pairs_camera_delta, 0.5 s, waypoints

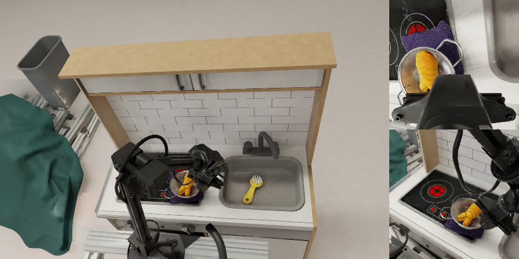R 22 160 896, -17 54 83, 94 35 -3, 6. Camera 915, -17 -62 -77

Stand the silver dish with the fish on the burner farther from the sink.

position x=-108 y=-46 z=+57 rotation rx=-1.6 ry=-6.7 rz=-9.6 grip=-6
